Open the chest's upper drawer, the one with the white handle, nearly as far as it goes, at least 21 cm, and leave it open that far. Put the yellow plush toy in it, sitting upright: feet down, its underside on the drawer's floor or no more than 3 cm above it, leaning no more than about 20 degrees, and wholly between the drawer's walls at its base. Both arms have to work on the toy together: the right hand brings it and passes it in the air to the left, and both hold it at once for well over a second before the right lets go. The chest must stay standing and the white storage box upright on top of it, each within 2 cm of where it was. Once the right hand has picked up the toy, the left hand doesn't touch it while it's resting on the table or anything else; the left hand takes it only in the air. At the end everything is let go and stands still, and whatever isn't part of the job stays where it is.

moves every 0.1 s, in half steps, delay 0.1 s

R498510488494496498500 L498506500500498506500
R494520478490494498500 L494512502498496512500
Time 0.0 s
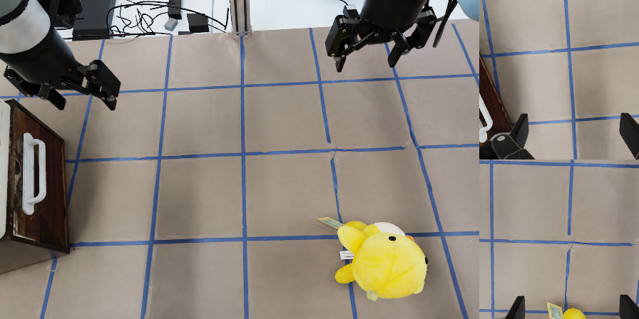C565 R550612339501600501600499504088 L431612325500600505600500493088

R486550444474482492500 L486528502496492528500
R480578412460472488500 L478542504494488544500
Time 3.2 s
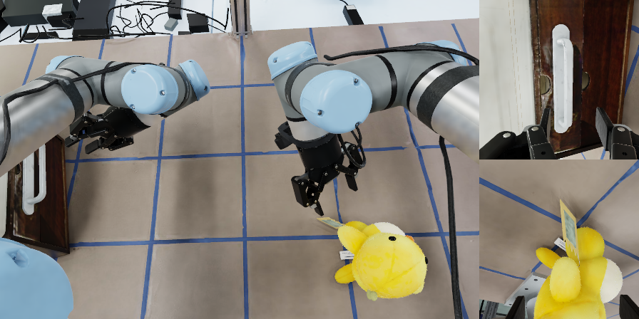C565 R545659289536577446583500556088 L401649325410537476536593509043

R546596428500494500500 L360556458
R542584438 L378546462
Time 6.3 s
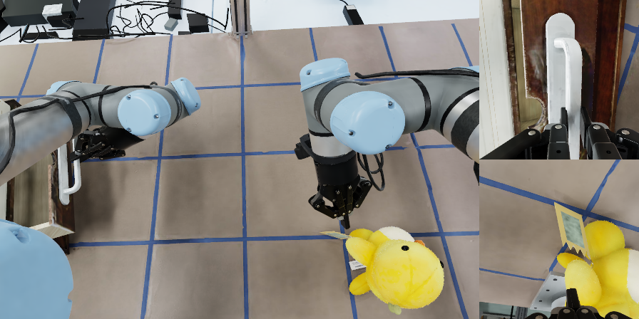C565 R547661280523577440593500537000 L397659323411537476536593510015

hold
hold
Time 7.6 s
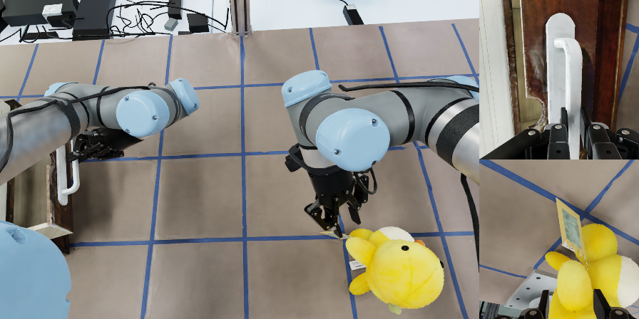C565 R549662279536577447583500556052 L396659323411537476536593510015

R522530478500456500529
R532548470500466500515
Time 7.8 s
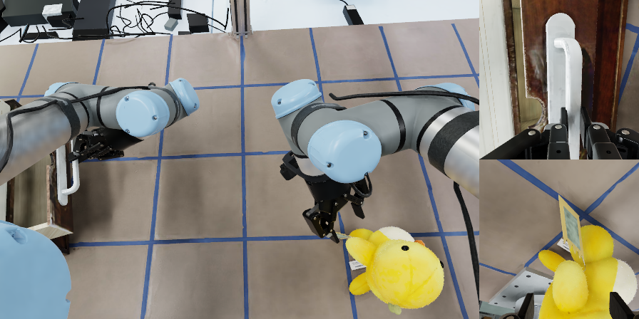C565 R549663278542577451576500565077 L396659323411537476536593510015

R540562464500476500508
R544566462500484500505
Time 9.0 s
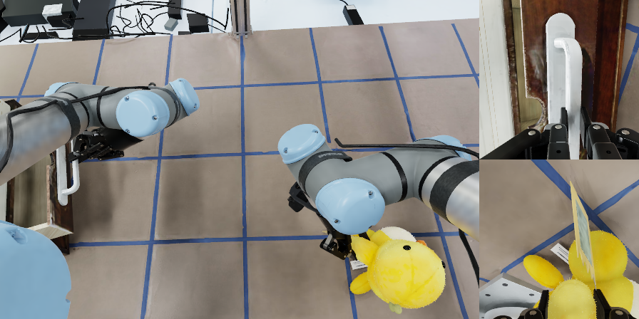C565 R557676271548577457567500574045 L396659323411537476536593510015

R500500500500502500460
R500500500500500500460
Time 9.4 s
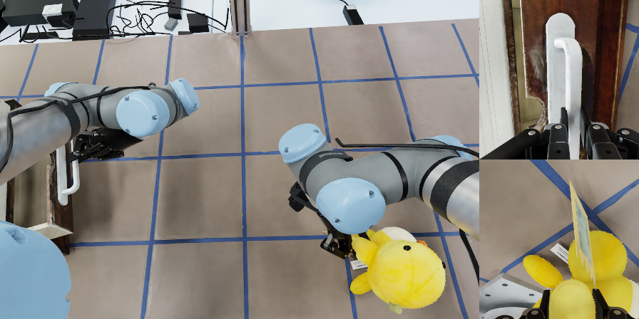C565 R558676271548577457567500574043 L396659323411537476536593510015

hold
R500490500 L506500502
R500480500 L510500502
R496460502500504500490 L530500508
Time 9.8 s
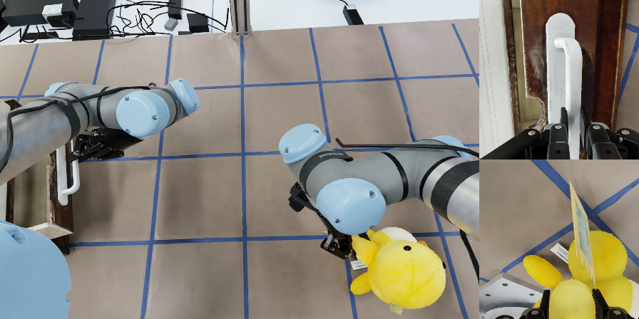C565 R558676270548577457567500574043 L396659323411537476536593510015

R492442508500508500490 L548500514
R478426516500524500490 L576500522
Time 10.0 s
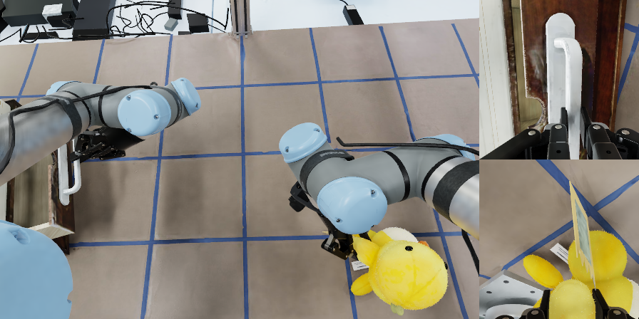C565 R558674270548576457567500574043 L398659324411538476536593510015

R468416524500538500490 L600500528
R452416536500558500490 L622500534
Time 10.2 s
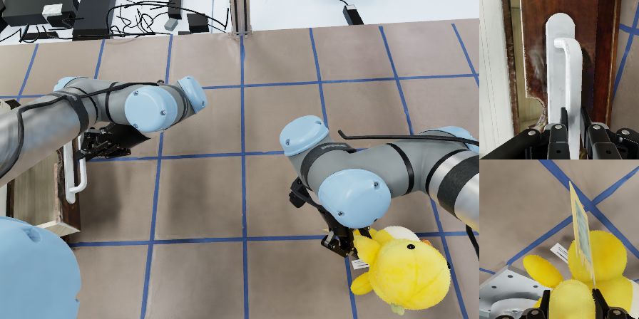C565 R557670271546576455570500571043 L402659325411538476536593510015

R440418544500572500490 L638500540
R432424550500582500490 L636500538
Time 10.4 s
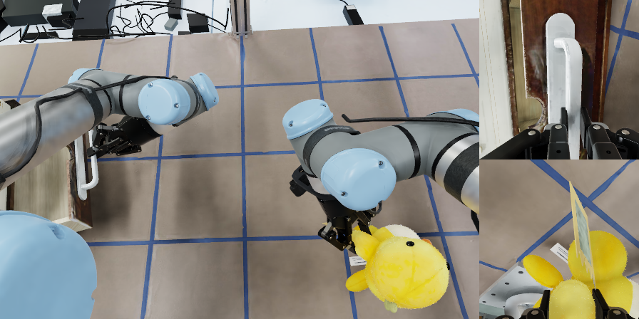C565 R554665273541577450577500564043 L409659327411538476536593510015

R430430552500586498490 L630500536
R426432554500588498490 L608500530
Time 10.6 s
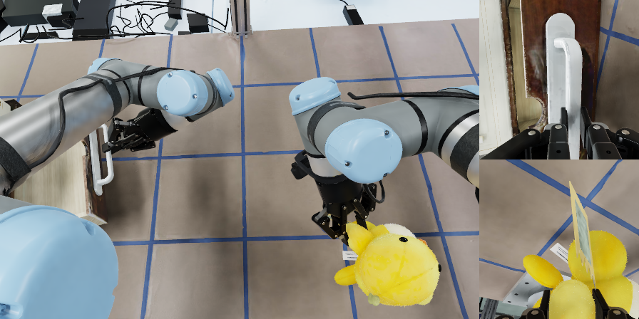C565 R550660275532577444587500550043 L417659329411538476536593510015

R424434558500590498490 L588500524
R422432558500592500490 L562500516
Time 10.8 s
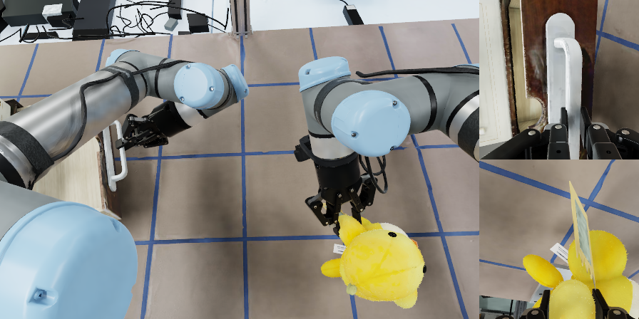C565 R546656278522577439594500533043 L424659331411538476536593510015

R420432560500594500490 L542500512
R426438556500588500490 L524500506
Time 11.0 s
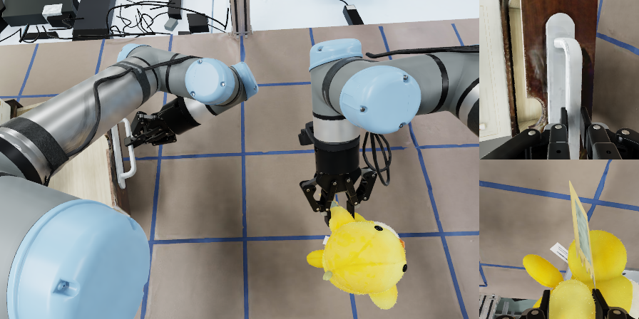C565 R541652282510577436599499515043 L428659332411538476536593510015

R432442554500582500490 L512500504
R446454544500566500490 L506500502
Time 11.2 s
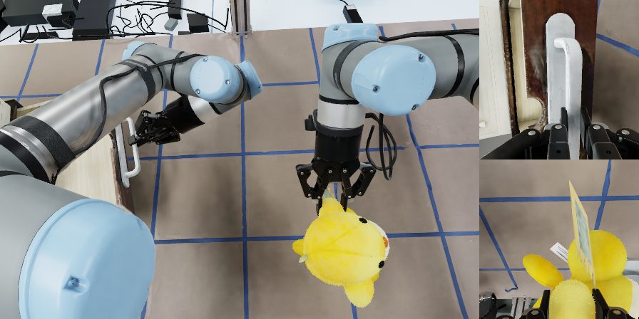C565 R536648285498577436600499495043 L430659333411538476536593510015

R458462536500552500490
R474474524500534500490
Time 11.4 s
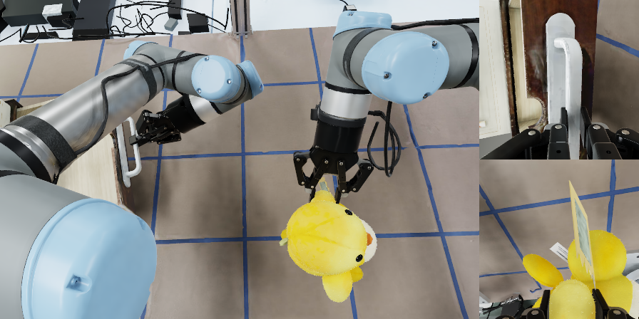C565 R533646287488576437598499480043 L431659333411538476536593510015

R484482516500520500490
R492490510502510500490
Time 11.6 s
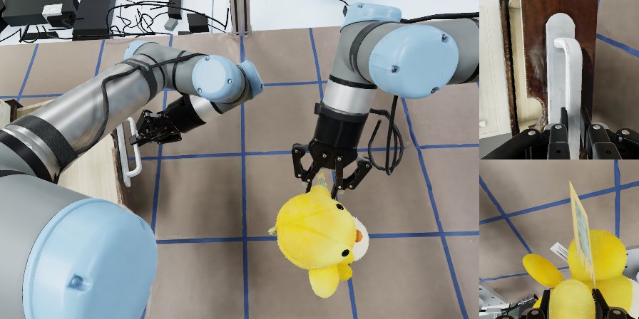C565 R531644289483576438596499472043 L431659333411538476536593510015

R496494506
R498496504
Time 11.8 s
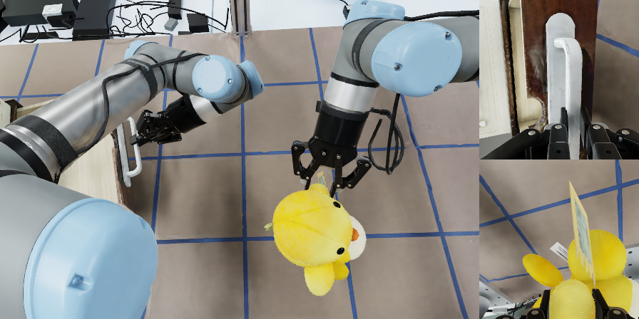C565 R530643289481576438595499470043 L431659333411537476536593510015

R500498504
hold
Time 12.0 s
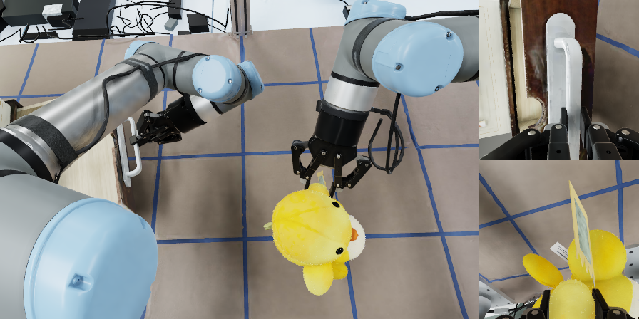C565 R530643290481577439595499469043 L431659333411537476536593510015

hold
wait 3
L500500500500500500524
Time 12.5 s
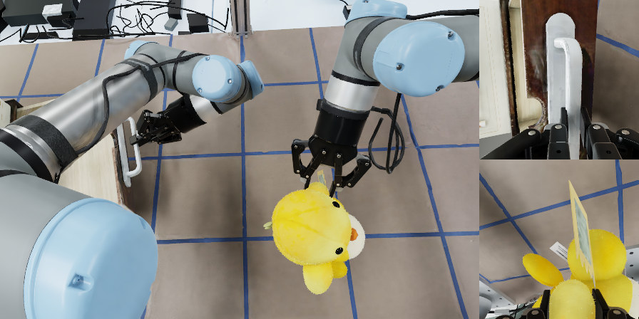C565 R530643290481577439595500469043 L431659333411537476536593510015

L500500500500500500524
L504498500500500500524
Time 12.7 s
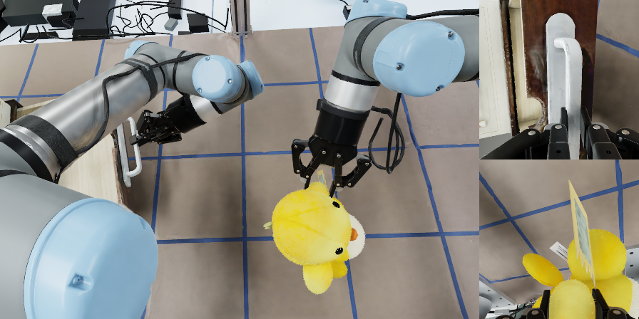C565 R530643290481577439595500469043 L431659333411537476536593510015

L506498502500500500524
L522490500500502498515
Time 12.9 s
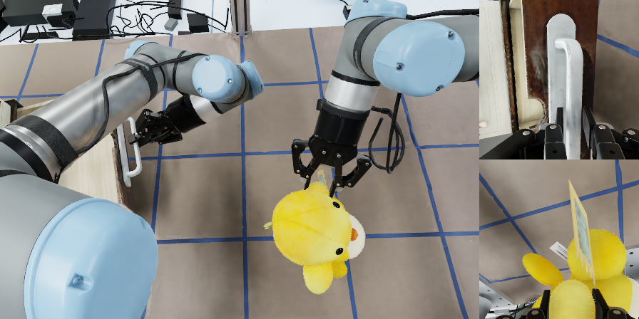C565 R530643290481577439595500469043 L431659333410537476536593510030

L536480500500504496500
L550460482502514486540
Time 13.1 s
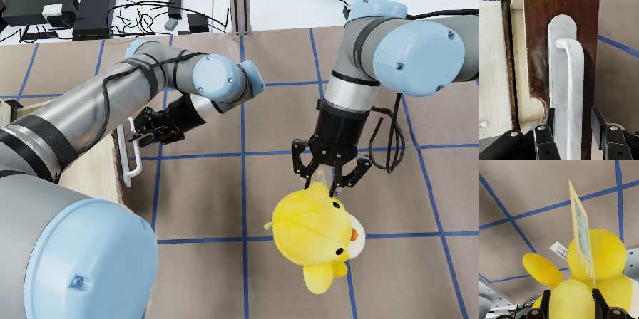C565 R530643290481577439595500469043 L431658333410537476536593510039

L558442466506526478540
L554418432510542464540
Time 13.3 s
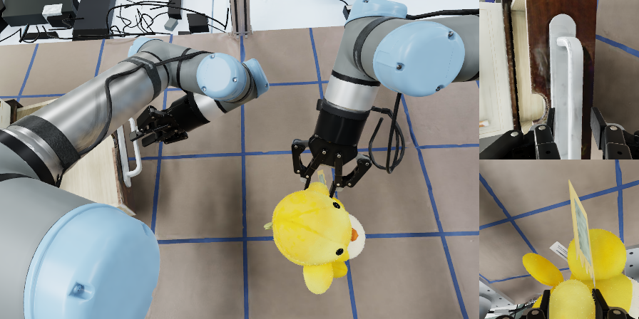C565 R530643290481577439595500469043 L433657333410538477537593509038

L546402402514558452540
L538388380516570444537
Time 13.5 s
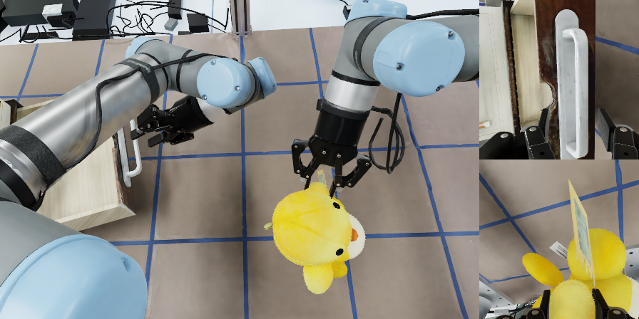C565 R530643290481577439595500469043 L438652330412545486545589507058

L532382364518578438522
R492496500498506500490 L528380358518580438510
